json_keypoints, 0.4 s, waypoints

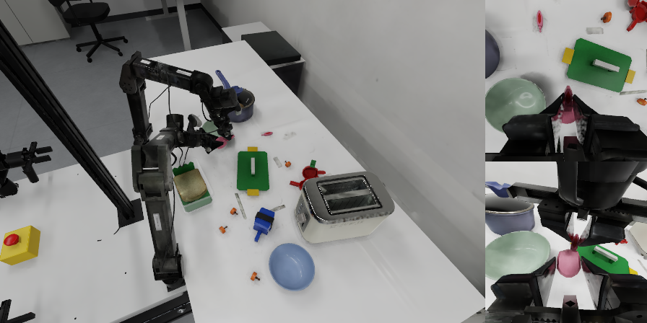R 296 101 91, 91 1 -41, 11 -97 23, 44. L 338 94 106, 27 -14 -95, -12 -99 11, 16. Camera 123 -568 798, 24 58 -78, 92 -39 0
{"right": {"points": [186.1, 99.4, 140.1, 291.9, 131.5, 83.6, 299.1, 69.7, 98.1]}, "left": {"points": [305.7, 111.0, 220.5, 335.7, 76.1, 108.2, 340.2, 111.7, 104.1]}}

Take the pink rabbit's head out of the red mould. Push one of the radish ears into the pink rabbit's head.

{"right": {"points": [187.3, 99.5, 140.7, 295.9, 110.1, 89.8, 298.0, 90.7, 94.2]}, "left": {"points": [303.6, 110.9, 225.6, 332.5, 69.0, 114.0, 338.7, 118.5, 108.3]}}
